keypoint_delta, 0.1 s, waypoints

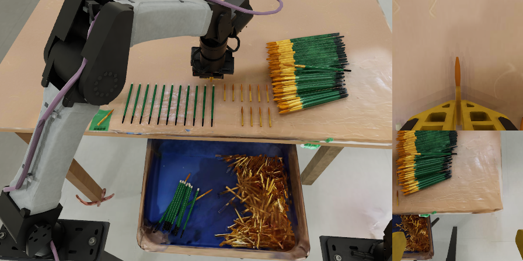R 381 251 329, 4 89 46, 100 0 -7, 94. L 21 541 515, -1 95 32, 100 3 -6, 4. Camera 561, -3 84 53, 100 4 0

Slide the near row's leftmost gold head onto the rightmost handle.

R500500500 L503497501505497503514499503
